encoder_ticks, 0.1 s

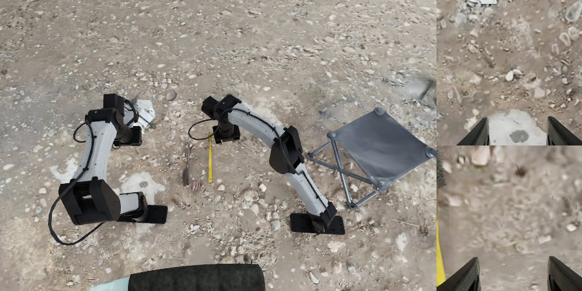R joints 51 142 135 -84 4 37, 309 20 74, 4 -5 -100, 23 -97 6, 51. L joints 10 71 63 -69 2 6, 238 377 161, 24 2 -97, 6 -100 0, 44. Camera -180 25 936, 48 3 -88, 6 -100 0
2624,3661,3585,1090,2089,2471,51,2160,2851,2764,1268,2067,2117,44

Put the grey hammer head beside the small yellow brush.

2567,3597,3529,1101,2061,2327,60,2160,2851,2764,1268,2067,2117,45
